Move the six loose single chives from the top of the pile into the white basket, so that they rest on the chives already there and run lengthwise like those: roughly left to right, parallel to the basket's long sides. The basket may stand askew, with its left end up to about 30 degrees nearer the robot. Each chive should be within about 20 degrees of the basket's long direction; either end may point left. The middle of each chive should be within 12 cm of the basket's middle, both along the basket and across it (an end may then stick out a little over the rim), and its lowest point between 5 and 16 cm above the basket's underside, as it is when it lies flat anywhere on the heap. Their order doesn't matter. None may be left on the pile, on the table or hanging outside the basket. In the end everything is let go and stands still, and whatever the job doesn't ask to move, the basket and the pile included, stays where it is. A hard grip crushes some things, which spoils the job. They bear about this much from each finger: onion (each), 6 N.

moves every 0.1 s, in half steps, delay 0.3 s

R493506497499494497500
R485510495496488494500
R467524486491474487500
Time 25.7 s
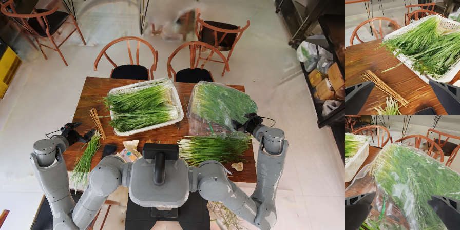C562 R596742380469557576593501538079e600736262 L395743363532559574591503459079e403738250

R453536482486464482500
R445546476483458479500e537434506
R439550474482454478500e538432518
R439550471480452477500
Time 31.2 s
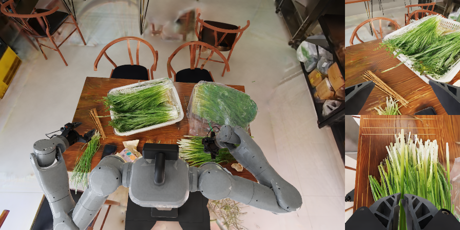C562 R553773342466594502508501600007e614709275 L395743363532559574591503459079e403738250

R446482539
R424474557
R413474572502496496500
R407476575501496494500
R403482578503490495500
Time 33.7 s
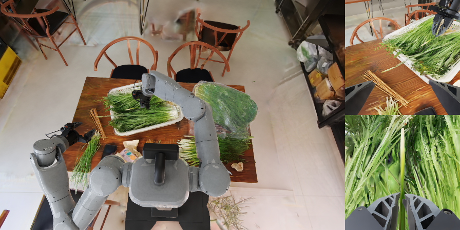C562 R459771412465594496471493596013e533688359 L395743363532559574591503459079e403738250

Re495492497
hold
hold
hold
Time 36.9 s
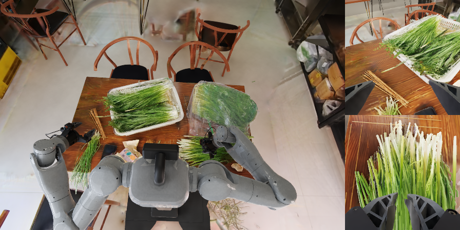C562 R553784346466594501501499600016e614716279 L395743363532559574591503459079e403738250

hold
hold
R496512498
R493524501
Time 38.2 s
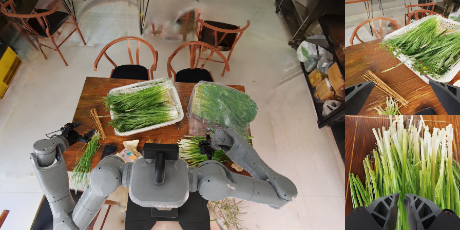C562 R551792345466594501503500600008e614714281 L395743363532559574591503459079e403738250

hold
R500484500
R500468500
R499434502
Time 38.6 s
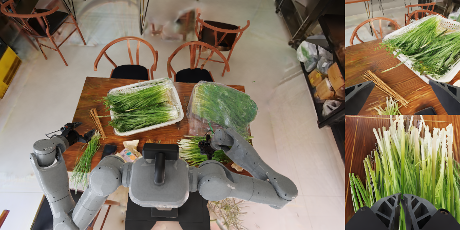C562 R551792345466594501503500600005e615714280 L395743363532559574591503459079e403738250

R499410502
R497422507
R497444507
R498472504e505484504
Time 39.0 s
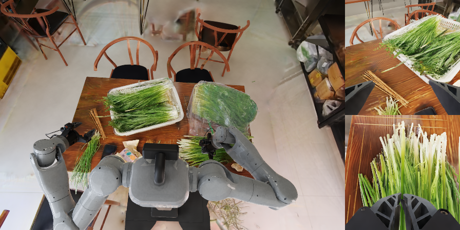C562 R552782344466594500503501600005e614715279 L395743363532559574591503459079e403738250

R498490504e504484502
hold
hold
hold
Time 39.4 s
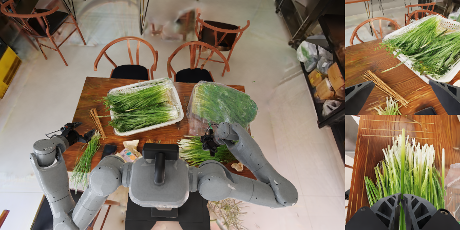C562 R551773346466594501503500600005e614714279 L395743363532559574591503459079e403738250

hold
hold
hold
hold
R487496509
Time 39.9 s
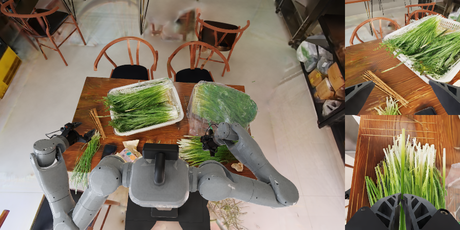C562 R551773345466594501503500600005e615711281 L395743363532559574591503459079e403738250

R471490519
R442482543
R420474562
R414476574500498491500
R401480579500496491500e421376671
R391490577500488496500
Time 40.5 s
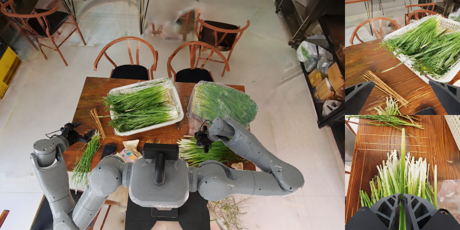C562 R540769351462593501504500600005e615699294 L395743363532559574591503459079e403738250

R388496578501482498500
R386500581501482498500
R384502582501482498500
R385502580501482498500
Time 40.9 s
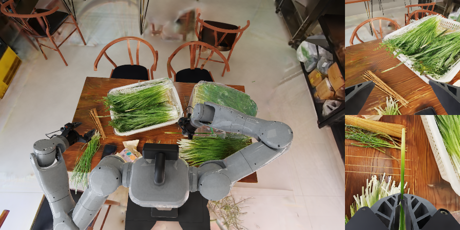C562 R520765367465594500499500600005e601674326 L395743363532559574591503459079e403738250

R384502582502482501500
R384502582502484501500
R385504583501484498500
R389506580503484499500
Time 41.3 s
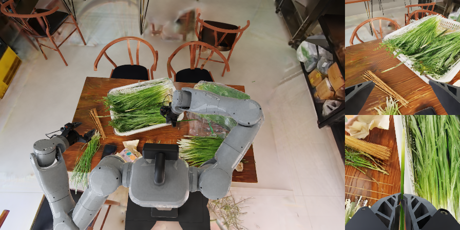C562 R496765383466594496486499599005e577672347 L395743363532559574591503459079e403738250

R394508578502486501500
R418516561500490500500
R435524549
R457528535
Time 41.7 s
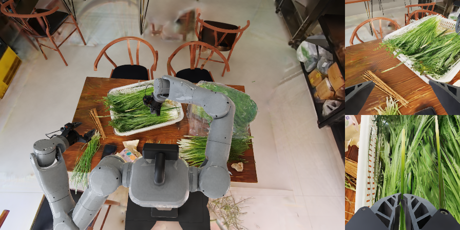C562 R473765399466594492474499597005e552677357 L395743363532559574591503459079e403738250

R470530526
R489520515501500498512
R499512506501500498512e484496497
R505504504501502498508e493488497
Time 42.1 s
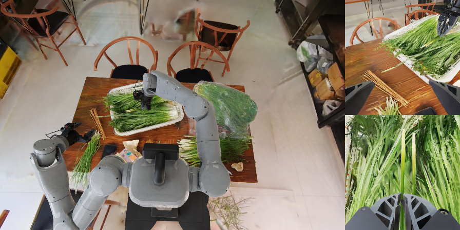C562 R460770408466594491471498596005e534686359 L395743363532559574591503459079e403738250

R509500509
R506498505
R505498504
R503498504
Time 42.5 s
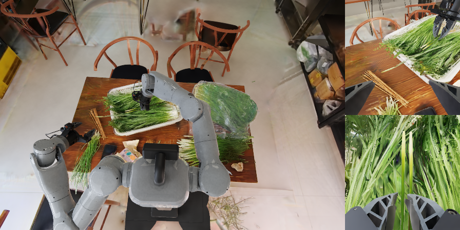C562 R459772408467594491471499596016e531687359 L395743363532559574591503459079e403738250

hold
hold
hold
hold
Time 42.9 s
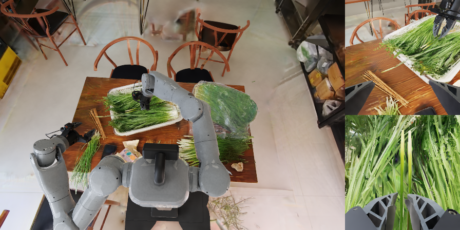C562 R460771409467594492471498596016e531687359 L395743363532559574591503459079e403738250

R512492493
R525484485
R558474466499502502500
R583468446499504502500
R607476433500510500500
R610488426500512500500
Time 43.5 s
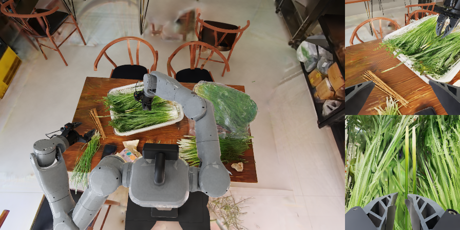C562 R464770407467594492472498596016e537683359 L395743363532559574591503459079e403738250

R615496422497514501500
R616498422497516501500
R616498424497514501500
R616496424498514499500
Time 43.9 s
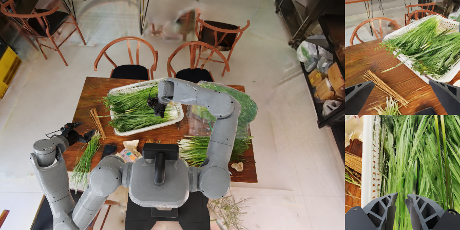C562 R485767394466594495479498598016e561672353 L395743363532559574591503459079e403738250

R617498425500516500500
R613500425499516502500
R612512427499514502500
R609524428500512500500
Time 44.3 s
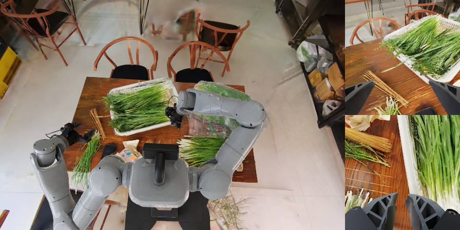C562 R509767379466594497490499600016e585668340 L395743363532559574591503459079e403738250

R605542428497506501500
R597554431
R590560436
R579558440e550628371
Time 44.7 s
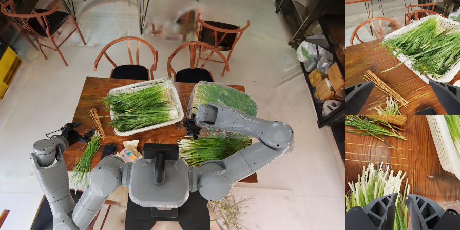C562 R532771365467594500498499600016e605673318 L395743363532559574591503459079e403738250

R552542460e530596404
R518522480501504507500
R514506498
R512500499
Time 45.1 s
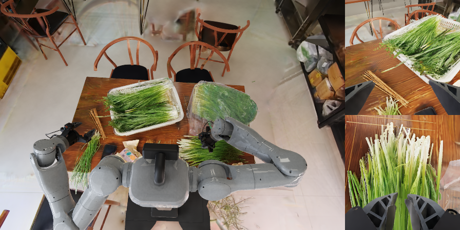C562 R552783352468595498498501600016e615688297 L395743363532559574591503459079e403738250

hold
hold
hold
hold
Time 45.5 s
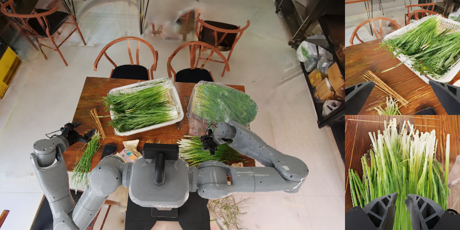C562 R553785350466594499499500600016e616690293 L395743363532559574591503459079e403738250

R495512496502506501500
R492522494500510500500
R492526489498508499500
R487524494
R489520495
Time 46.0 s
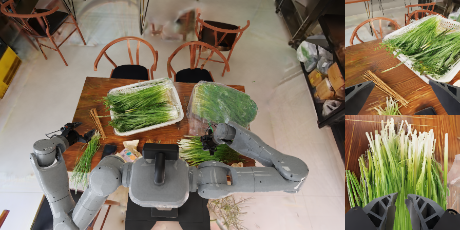C562 R553787350466594501503500600016e616691293 L395743363532559574591503459079e403738250

R490516498
R494510499499502502490
R497504501499502502490
R499502497497500501495
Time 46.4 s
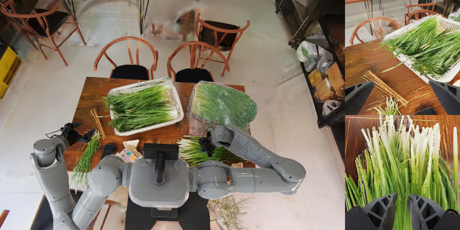C562 R552791349466594502505500600016e617696292 L395743363532559574591503459079e403738250

R500502496
Re499496502
hold
R500486496
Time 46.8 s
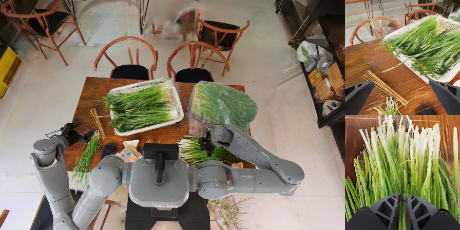C562 R551791350466594502505500600005e617698292 L395743363532559574591503459079e403738250

R501470498
R504434502
R502408505
R506420510506498496500
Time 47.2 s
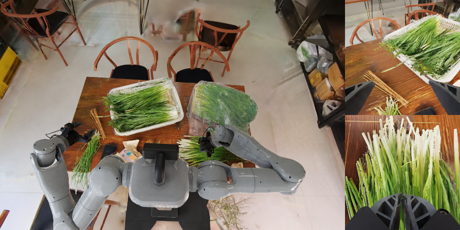C562 R551790349465594501506501600004e616694292 L395743363532559574591503459079e403738250

R503444508506498496500
R498470504
R498488504
R497496501
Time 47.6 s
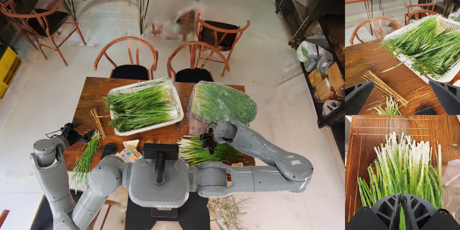C562 R551774349466594502506500600004e613678292 L395743363532559574591503459079e403738250

hold
hold
hold
R500510500500498500513
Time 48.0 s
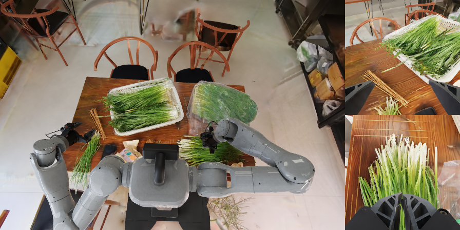C562 R552773349466594502506500600004e613675291 L395743363532559574591503459079e403738250

R503522499500496500513
R505544498499492502508
R507560499499490502500
R506552496497492501500
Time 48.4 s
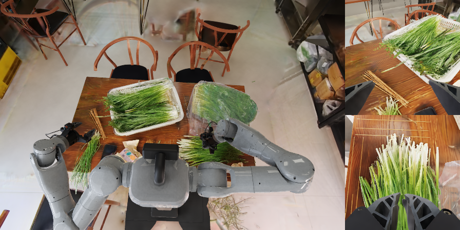C562 R552774349466594502504500600012e613676291 L395743363532559574591503459079e403738250

R502536496
R502518501
R500506500
hold
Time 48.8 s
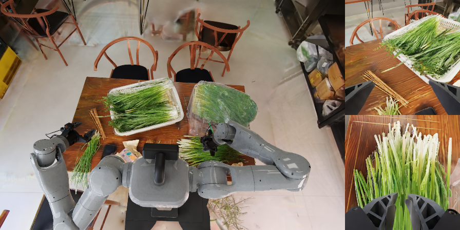C562 R553784349466594499498500600017e615683294 L395743363532559574591503459079e403738250

hold
R496512503
R492524503502498501500
R488526501
R491522500
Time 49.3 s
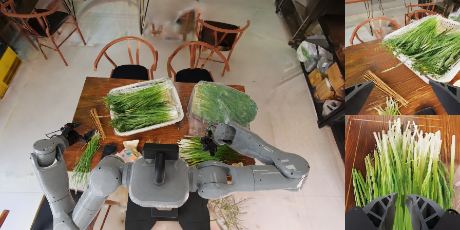C562 R553785349466594499498500600017e615686294 L395743363532559574591503459079e403738250

R491520500
R491518500
R494512499499502502490e499488517
R503506495498500499490
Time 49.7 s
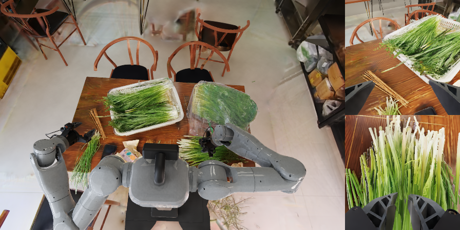C562 R552790349466594499496499600017e616694294 L395743363532559574591503459079e403738250

R503502499498500499495
Re500496504
hold
hold
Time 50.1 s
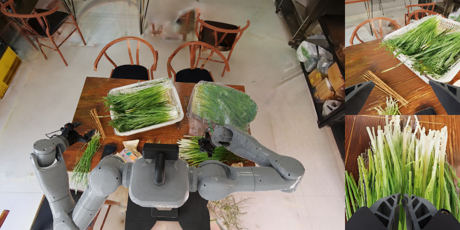C562 R551792349465594499497500600006e616695295 L395743363532559574591503459079e403738250

R500484500
R500468500
R492430507
R496404509e481350513
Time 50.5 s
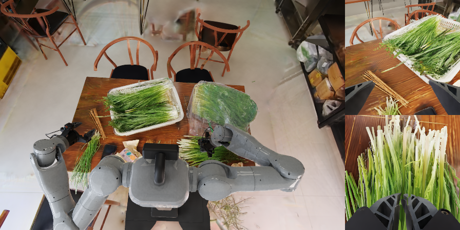C562 R552791348467594498497501600006e616699293 L395743363532559574591503459079e403738250

R492418512506504505500e482280538
R495434497e481248555
R487450494e479266559
R485466495e478284560
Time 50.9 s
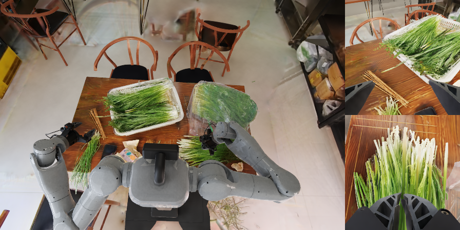C562 R552780350466594500499500600006e616709285 L395743363532559574591503459079e403738250

R485482495e477300558
R489494495e475312552
R496502494e475320548
Re474322545
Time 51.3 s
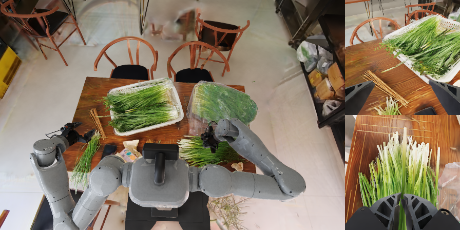C562 R552773350466594500498499600006e617701285 L395743363532559574591503459079e403738250

Re474324545
Re476324546
Re476324546
R484494510
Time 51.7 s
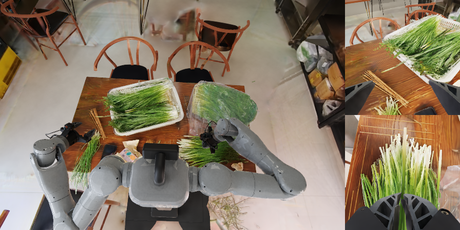C562 R551773349466594499497500600006e617700286 L395743363532559574591503459079e403738250

R472490518
R442482539
R417474558
R396470570
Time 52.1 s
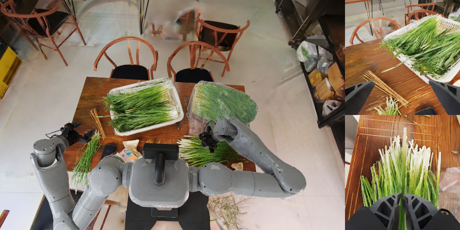C562 R548772350466594498497501600006e616700293 L395743363532559574591503459079e403738250

R390470574e452452648
R386478577503492499500e433442645
R395486581503486495500
R391494577501484498500
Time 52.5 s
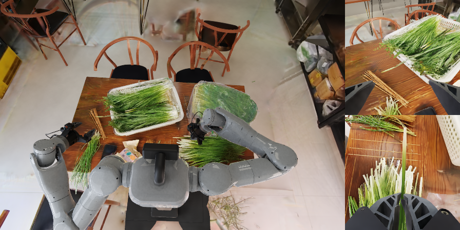C562 R528767362464593498498501600006e610696315 L395743363532559574591503459079e403738250

R384496576502486501500
R383500573500486500500e381464596
R383500575500484500500e368456583
R391502581504484497500
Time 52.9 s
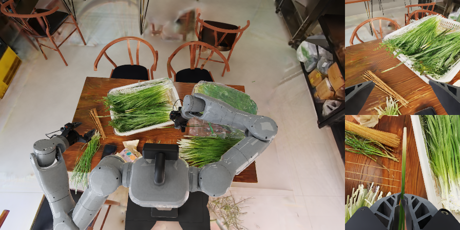C562 R506765378466594496488500599006e592689341 L395743363532559574591503459079e403738250

R390502578501486498500
R391506572501488498500
R398508567501488498500e355496526
R418516552500492500500e376500514
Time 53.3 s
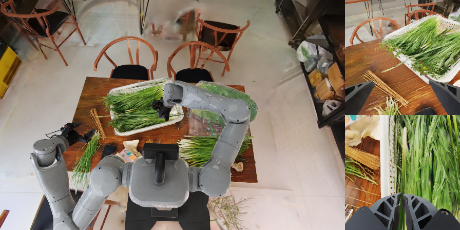C562 R485765391466594492478500598006e571684354 L395743363532559574591503459079e403738250

R445524547
R462526533
R468528520
R484518510501500498512e461504497
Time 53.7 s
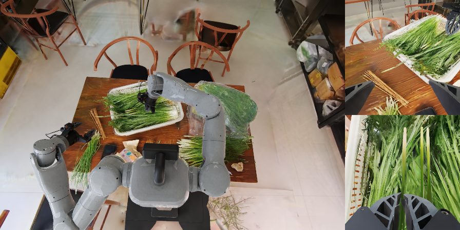C562 R467767403466594490471500596006e545685360 L395743363532559574591503459079e403738250

R495510502500500500512e478490496
R505502504501500498507
R503500504
hold
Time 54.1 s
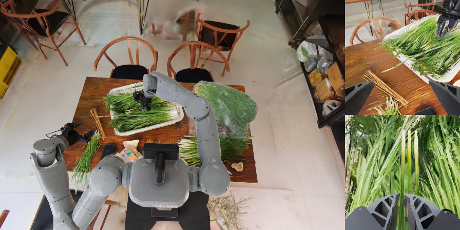C562 R461771406466594490471500596013e536689360 L395743363532559574591503459079e403738250

hold
hold
R514492493
R526486488
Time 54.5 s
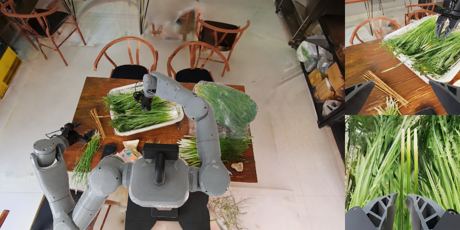C562 R461771407467594490471500596017e536687360 L395743363532559574591503459079e403738250

R558476470500504500500
R583470455500506500500
R606478444500512500500e620436471
R613488439500518500500e625446460
R625498433501518498500
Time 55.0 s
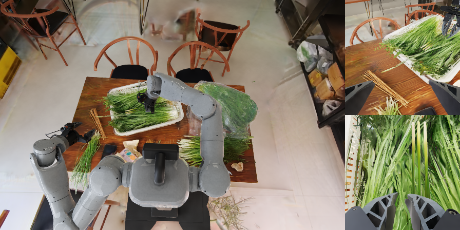C562 R470769402467594491473500596017e546682359 L395743363532559574591503459079e403738250

R620498433499518502500
R619498430497520501500
R618498434499520502500
R616498433499520502500
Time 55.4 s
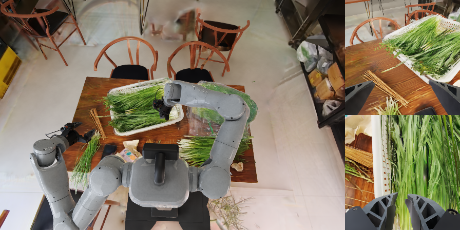C562 R492767390467594495485499599017e571673351 L395743363532559574591503459079e403738250

R619502435500520500500
R614514437500518500500
R610524437499514502500
R605544437499508502500
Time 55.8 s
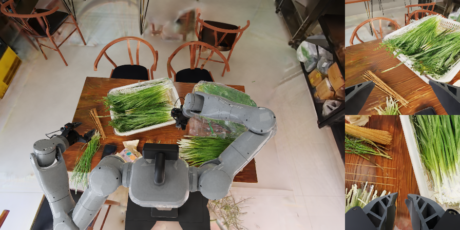C562 R517767377466594499499500600017e594673334 L395743363532559574591503459079e403738250

R600556439e564580384
R589560443e549592386
R579558449497504505500
R555540464
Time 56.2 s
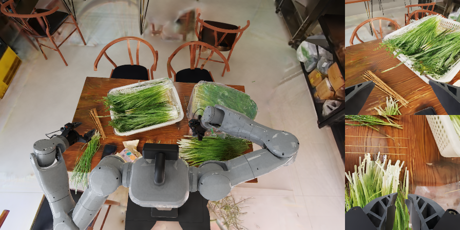C562 R540774365467595503505499600017e610681312 L395743363532559574591503459079e403738250

R530526479
R512510494
R501504498
hold
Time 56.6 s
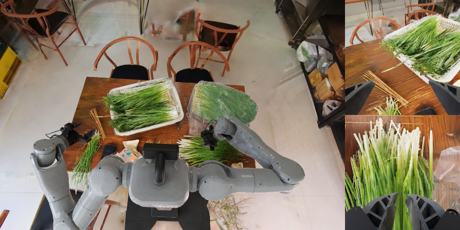C562 R555784356467594502506500600017e617699293 L395743363532559574591503459079e403738250

hold
R496510500
R493522501
R495526497
R495526496
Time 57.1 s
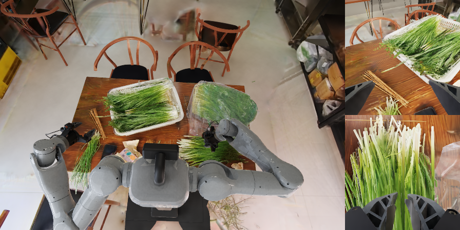C562 R555785356465594503507499600017e617701291 L395743363532559574591503459079e403738250

R495522496
R496520494
R498512495498498499489
R500506496498498499489
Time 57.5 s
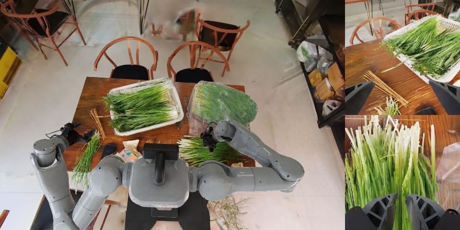C562 R554789357465594503507499600017e616697295 L395743363532559574591503459079e403738250

R499502497500500500495
R500502500
hold
hold
